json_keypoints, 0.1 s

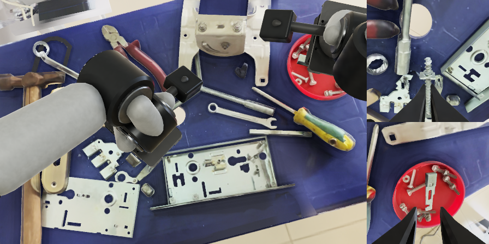R 576 -142 85, 21 0 -98, 96 -20 21, 27. L 428 130 56, 0 1 -100, -64 -77 -1, 5. Camera 292 30 674, 26 7 -96, 5 -100 -6
{"right": {"points": [550.4, -142.5, 202.3, 553.2, -137.4, 80.2, 597.9, -146.7, 89.8]}, "left": {"points": [427.7, 129.0, 176.3, 419.7, 120.1, 56.2, 435.7, 139.5, 56.3]}}

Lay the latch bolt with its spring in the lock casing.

{"right": {"points": [550.2, -142.2, 202.1, 552.2, -137.0, 79.9, 598.0, -146.6, 89.6]}, "left": {"points": [426.4, 126.2, 176.1, 419.6, 119.1, 56.0, 432.6, 134.2, 56.1]}}
